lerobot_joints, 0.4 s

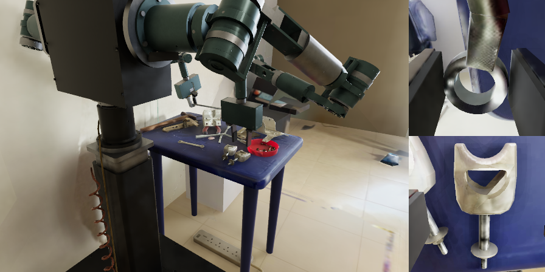R joints -39 59 25 -109 53 101 73, 370 -230 84, 11 -1 -99, -12 -99 0, 56. L joints 22 102 -73 -27 -10 78 80, 716 275 64, 27 -7 -96, -95 15 -28, 29. Camera -451 -650 488, 75 54 -39, 58 -81 0
{"right_j1.pos": -39.0, "right_j2.pos": 59.4, "right_j3.pos": 25.5, "right_j4.pos": -109.2, "right_j5.pos": 53.4, "right_j6.pos": 100.9, "right_j7.pos": 73.4, "right_grip.pos": 70, "left_j1.pos": 22.3, "left_j2.pos": 102.3, "left_j3.pos": -73.2, "left_j4.pos": -26.6, "left_j5.pos": -9.7, "left_j6.pos": 77.9, "left_j7.pos": 80.5, "left_grip.pos": 36}

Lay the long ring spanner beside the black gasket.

{"right_j1.pos": -39.0, "right_j2.pos": 59.4, "right_j3.pos": 25.5, "right_j4.pos": -109.2, "right_j5.pos": 53.4, "right_j6.pos": 100.9, "right_j7.pos": 73.4, "right_grip.pos": 70, "left_j1.pos": 22.2, "left_j2.pos": 102.4, "left_j3.pos": -73.4, "left_j4.pos": -25.5, "left_j5.pos": -9.8, "left_j6.pos": 77.1, "left_j7.pos": 81.1, "left_grip.pos": 0}
